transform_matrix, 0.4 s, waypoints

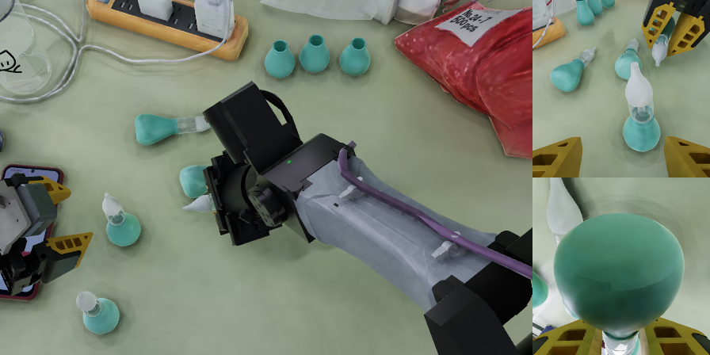R 353 51 45, 25 40 -88, -90 -24 -37, 20. L 326 216 81, 45 -79 -41, -88 -47 -7, 50. Camera 58 10 801, 39 -2 -92, -4 -100 0
right matrix: 0.356 -0.900 0.251 0.353 -0.883 -0.237 0.405 0.051 -0.305 -0.366 -0.879 0.045; gripper: 0.020
left matrix: 0.132 -0.881 0.454 0.326 -0.393 -0.467 -0.792 0.216 0.910 -0.073 -0.408 0.081; gripper: 0.050

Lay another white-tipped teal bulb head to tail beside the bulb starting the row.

right matrix: 0.370 -0.895 0.248 0.357 -0.882 -0.255 0.395 0.051 -0.291 -0.365 -0.884 0.037; gripper: 0.014
left matrix: 0.139 -0.898 0.417 0.324 -0.386 -0.437 -0.812 0.206 0.912 -0.048 -0.408 0.077
